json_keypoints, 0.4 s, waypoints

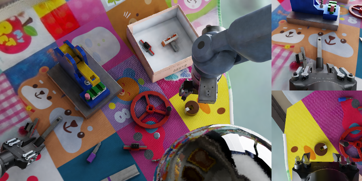R 329 -228 80, 1 -1 -100, 50 87 0, 61. L 416 248 13, 33 -58 -74, -86 -50 1, 38. Camera 33 93 1113, 35 -15 -92, -40 -92 0
{"right": {"points": [328.0, -227.8, 200.0, 308.7, -263.6, 80.0, 349.1, -193.3, 80.0]}, "left": {"points": [376.4, 318.2, 101.6, 391.4, 233.8, 12.8, 441.2, 262.8, 12.4]}}

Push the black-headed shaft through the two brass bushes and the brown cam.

{"right": {"points": [329.8, -228.0, 200.1, 309.6, -264.2, 80.2, 350.1, -192.8, 79.9]}, "left": {"points": [377.3, 318.7, 101.9, 409.0, 243.6, 13.2, 426.4, 253.5, 13.3]}}
